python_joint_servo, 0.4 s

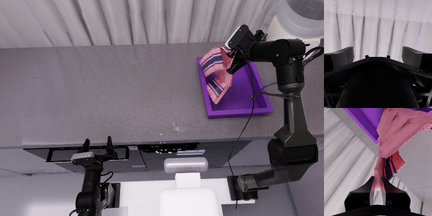R joints 4 92 -115 14 73 -50, 404 -226 330, 70 25 -67, -64 65 -42, 12. L joints 1 1 2 -3 11 -3, 185 300 98, 99 1 -13, -3 99 -10, 86. Camera -86 43 817, 50 -1 -87, -5 -100 -2
right.servo_j([0.064, 1.598, -2.002, 0.246, 1.278, -0.873])
right.gripper.move(0.012)
left.servo_j([0.014, 0.012, 0.026, -0.049, 0.196, -0.045])
left.gripper.move(0.086)

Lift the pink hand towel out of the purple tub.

right.servo_j([0.057, 1.597, -2.034, 0.264, 1.213, -0.858])
right.gripper.move(0.000)
